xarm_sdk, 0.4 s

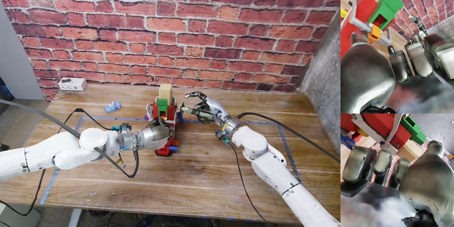R 634 -45 280, 11 99 0, -98 10 19, 70, tips -9 -121 249, -6 -204 250, 12 -136 156, 36 -137 150, 50 -146 133. L 566 48 236, 97 -6 -25, -5 -100 2, 53, tips -47 139 231, -44 204 228, -16 150 130, 6 152 125, 21 163 111. Camera 35 -25 880, 68 4 -74, 7 -100 0
right.set_servo_cartesian([634.0, -44.7, 280.4, 89.3, 79.1, 173.2])
right.set_gripper_position(620)
right.move_thumb(-8.9, -121.2, 248.9)
right.move_index(-6.4, -204.4, 250.4)
right.move_middle(12.1, -136.3, 155.8)
right.move_ring(36.1, -137.2, 149.8)
right.move_little(49.9, -145.9, 132.7)
left.set_servo_cartesian([566.3, 47.6, 236.4, 175.2, -75.2, 1.6])
left.set_gripper_position(472)
left.move_thumb(-46.7, 139.4, 231.0)
left.move_index(-44.5, 204.2, 227.9)
left.move_middle(-16.0, 150.0, 130.3)
left.move_ring(5.8, 151.7, 124.8)
left.move_little(20.9, 163.2, 111.0)

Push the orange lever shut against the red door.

right.set_servo_cartesian([633.9, -44.4, 280.4, 89.4, 79.1, 173.3])
right.set_gripper_position(639)
right.move_thumb(-8.8, -121.7, 248.9)
right.move_index(-6.3, -204.2, 250.4)
right.move_middle(12.1, -136.2, 155.9)
right.move_ring(36.1, -137.3, 149.7)
left.set_servo_cartesian([604.5, 47.0, 293.3, 177.7, -61.5, -0.6])
left.set_gripper_position(496)
left.move_thumb(-46.5, 139.9, 231.0)
left.move_index(-44.3, 203.6, 227.8)
left.move_middle(-16.0, 149.9, 130.4)
left.move_ring(5.8, 151.7, 124.7)
